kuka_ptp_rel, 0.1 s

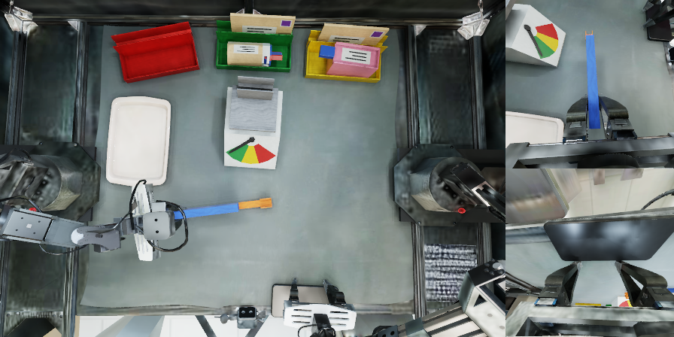R joints 45 28 4 -11 71 -36, -245 -156 13, 29 -4 -96, 7 100 -2, 64. L joints -25 -12 58 68 22 -93, -70 149 62, 7 -64 -76, -99 -12 1, 17. Camera -10 -1 705, 7 -2 -100, 0 -100 2

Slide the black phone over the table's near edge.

R: PTP_REL {A1 0.32, A2 0.26, A3 -0.52, A4 -0.25, A5 0.08, A6 -0.24}
R: GRIP(64.6)
L: GRIP(0.0)
